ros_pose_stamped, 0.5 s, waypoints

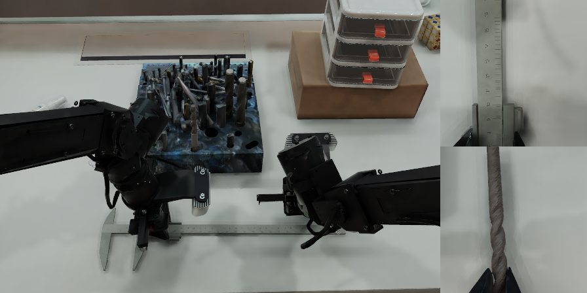R 378 -156 26, 67 -4 -74, -5 -100 1, 11. L 325 78 14, -3 -29 -96, -100 4 2, 29. Camera -124 13 718, 66 -4 -75, -5 -100 1
right_pose: {position: {x: 0.3781, y: -0.1562, z: 0.0261}, orientation: {x: 0.933, y: -0.021, z: 0.360, w: 0.013}}
right_gripper: {position: 0.0113}
left_pose: {position: {x: 0.3250, y: 0.0781, z: 0.0138}, orientation: {x: 0.684, y: -0.714, z: 0.096, w: 0.114}}
left_gripper: {position: 0.0294}

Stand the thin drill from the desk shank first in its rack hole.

right_pose: {position: {x: 0.4029, y: -0.1442, z: 0.0638}, orientation: {x: 0.921, y: -0.248, z: 0.281, w: -0.102}}
right_gripper: {position: 0.0000}
left_pose: {position: {x: 0.3250, y: 0.0781, z: 0.0138}, orientation: {x: 0.684, y: -0.714, z: 0.097, w: 0.114}}
left_gripper: {position: 0.0184}
